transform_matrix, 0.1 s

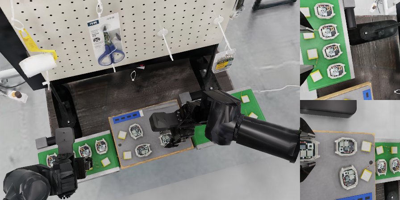R 471 -81 157, -1 42 -91, 100 3 0, 41. L 459 219 171, 42 -6 -91, -14 -99 0, 56. Camera 161 56 1198, 40 -10 -91, -25 -97 0
right matrix: -0.027 1.000 -0.012 0.471 0.906 0.029 0.422 -0.081 0.423 0.000 -0.906 0.157; gripper: 0.041
left matrix: 0.898 -0.140 0.418 0.459 -0.127 -0.990 -0.058 0.219 0.422 -0.001 -0.907 0.171; gripper: 0.056

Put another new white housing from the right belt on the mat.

right matrix: -0.026 1.000 -0.011 0.471 0.906 0.028 0.422 -0.081 0.422 0.001 -0.907 0.154; gripper: 0.020
left matrix: 0.897 -0.139 0.419 0.459 -0.126 -0.990 -0.058 0.219 0.423 -0.001 -0.906 0.171
